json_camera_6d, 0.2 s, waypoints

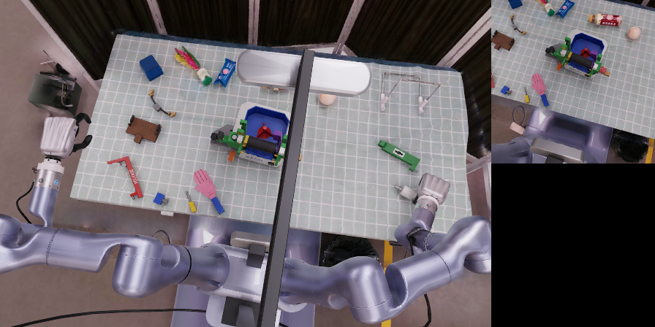R 575 98 1143, -22 15 96, 49 -84 24, 49, tips -32 90 120, -48 128 139, -41 79 80, -55 82 68, -71 77 58. L -438 -95 960, 48 -20 85, 6 -96 -26, 32, tips 10 100 122, 30 123 149, 33 77 94, 46 80 80, 63 78 73. Camera 1177, 0 -28 -96
{"right": {"position": [0.575, 0.098, 1.143], "rotation": [-0.842, -0.527, -0.114, 0.491, -0.837, 0.241], "gripper": 0.049, "thumb": [-0.032, 0.090, 0.120], "index": [-0.048, 0.128, 0.139], "middle": [-0.041, 0.079, 0.080], "ring": [-0.055, 0.082, 0.068], "little": [-0.071, 0.077, 0.058]}, "left": {"position": [-0.438, -0.095, 0.960], "rotation": [-0.874, -0.172, 0.454, 0.055, -0.964, -0.259], "gripper": 0.032, "thumb": [0.010, 0.100, 0.122], "index": [0.030, 0.123, 0.149], "middle": [0.033, 0.077, 0.094], "ring": [0.046, 0.080, 0.080], "little": [0.063, 0.078, 0.073]}}

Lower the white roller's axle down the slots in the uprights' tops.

{"right": {"position": [0.570, 0.101, 1.164], "rotation": [-0.840, -0.531, -0.113, 0.494, -0.835, 0.243], "gripper": 0.056, "thumb": [-0.031, 0.090, 0.119], "index": [-0.048, 0.128, 0.139], "middle": [-0.041, 0.079, 0.080], "ring": [-0.055, 0.082, 0.068], "little": [-0.071, 0.077, 0.058]}, "left": {"position": [-0.438, -0.095, 0.960], "rotation": [-0.874, -0.172, 0.455, 0.054, -0.964, -0.260], "gripper": 0.038, "thumb": [0.010, 0.100, 0.122], "index": [0.030, 0.122, 0.149], "middle": [0.033, 0.077, 0.094], "ring": [0.046, 0.080, 0.080], "little": [0.063, 0.078, 0.073]}}
